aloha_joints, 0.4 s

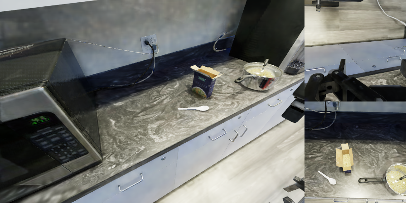R joints 9 -34 2 -147 22 112 4, 347 144 253, -5 33 -94, 6 94 33, 88. Camera 327 460 464, 69 -29 -66, -46 -88 -9
[0.160, -0.591, 0.027, -2.570, 0.376, 1.961, 0.061, 1.00]

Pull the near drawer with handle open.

[0.125, -0.540, -0.046, -2.727, 0.521, 2.192, 0.048, 1.00]
